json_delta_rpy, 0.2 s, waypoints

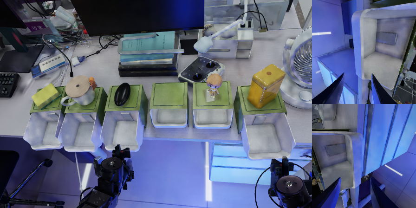R 238 -217 83, 78 5 -62, -62 -5 -78, 45. L 271 263 74, 79 1 -62, 62 0 79, 46. Camera 13 7 852, 51 19 -84, 8 -98 -17

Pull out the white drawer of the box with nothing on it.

{"right": {"position": {"x": -0.1, "y": -0.2, "z": -0.2}, "rotation": {"roll": -0.1, "pitch": 0.0, "yaw": 0.0}}, "left": {"position": {"x": -8.5, "y": -29.4, "z": 0.9}, "rotation": {"roll": -0.1, "pitch": 1.0, "yaw": 0.9}}}
